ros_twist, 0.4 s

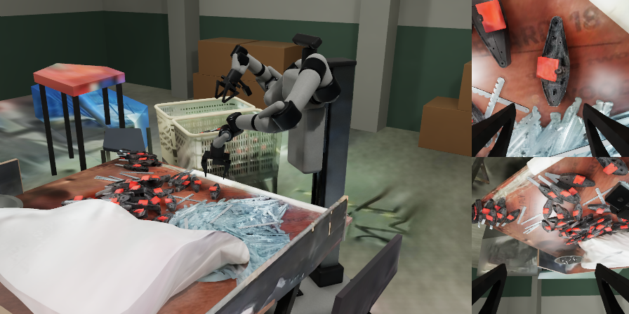R 276 -242 351, 57 3 -82, -2 100 1, 89. L 379 -20 89, 8 -9 -99, -92 39 -11, 69. Camera 920 1698 825, -32 -88 -34, -94 35 0

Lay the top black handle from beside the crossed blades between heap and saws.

right_twist: {linear: {x: 0.000, y: 0.000, z: 0.000}, angular: {x: 0.00, y: 0.00, z: 0.00}}
right_gripper: {position: 0.089}
left_twist: {linear: {x: 0.000, y: 0.000, z: 0.000}, angular: {x: 0.00, y: 0.00, z: 0.00}}
left_gripper: {position: 0.070}
